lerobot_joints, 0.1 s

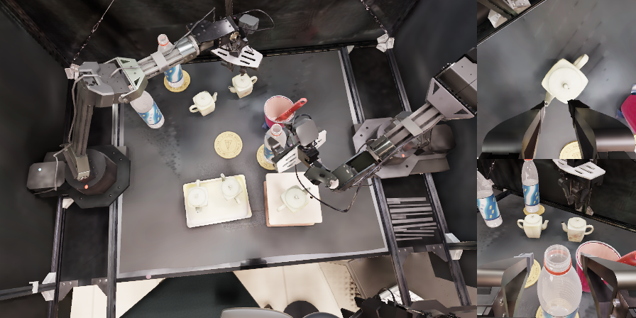R joints 30 2 33 -72 79 122, 23 -93 216, 81 46 -37, 50 -87 0, 52. L joints 28 36 -31 6 77 -36, 274 -10 137, 12 -6 -99, -50 -86 -1, 24. Camera -273 28 933, 30 -2 -95, -10 -100 -1
{"right_j1.pos": 30.0, "right_j2.pos": 1.7, "right_j3.pos": 32.6, "right_j4.pos": -72.3, "right_j5.pos": 78.5, "right_j6.pos": 122.0, "right_grip.pos": 99, "left_j1.pos": 27.7, "left_j2.pos": 35.6, "left_j3.pos": -31.0, "left_j4.pos": 5.8, "left_j5.pos": 77.5, "left_j6.pos": -36.5, "left_grip.pos": 45}

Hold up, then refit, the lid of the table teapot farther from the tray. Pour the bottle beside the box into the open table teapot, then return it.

{"right_j1.pos": 30.0, "right_j2.pos": 1.7, "right_j3.pos": 32.6, "right_j4.pos": -72.3, "right_j5.pos": 78.5, "right_j6.pos": 122.0, "right_grip.pos": 100, "left_j1.pos": 27.3, "left_j2.pos": 38.7, "left_j3.pos": -32.7, "left_j4.pos": 6.5, "left_j5.pos": 74.2, "left_j6.pos": -37.3, "left_grip.pos": 45}
